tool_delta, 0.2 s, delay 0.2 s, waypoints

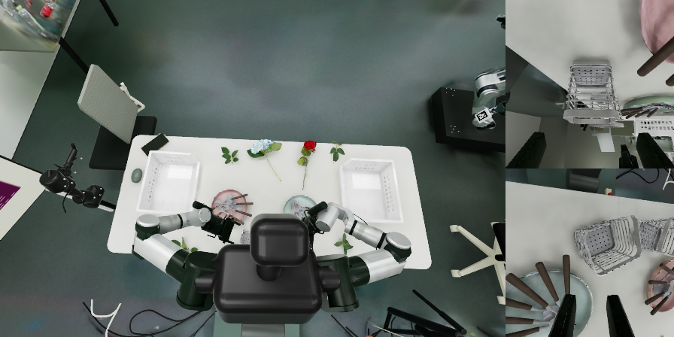R 230 1263 137, -38 91 -15, -93 -37 5, 27. L -93 1301 126, 67 70 -23, 32 1 95, 86. Camera 1434, 0 94 35, 100 0 0

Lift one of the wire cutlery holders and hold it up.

R500500500500500500499 L489500541500500500500
